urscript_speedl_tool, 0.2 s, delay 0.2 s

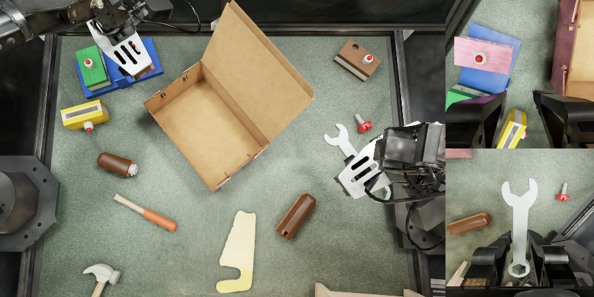R 246 562 75, 6 100 5, 82 -8 57, 22. L -196 595 279, -1 100 0, 64 0 -77, 30. Camera 712, 0 98 18, 100 0 0

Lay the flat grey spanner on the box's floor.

speedl(in_tool([0.022, -0.105, -0.023, -0.02, 0.01, 0.03]), a=5) # right
rq_move(255) # right
speedl(in_tool([0.000, 0.000, 0.000, 0.00, 0.00, 0.00]), a=5) # left
rq_move(123) # left
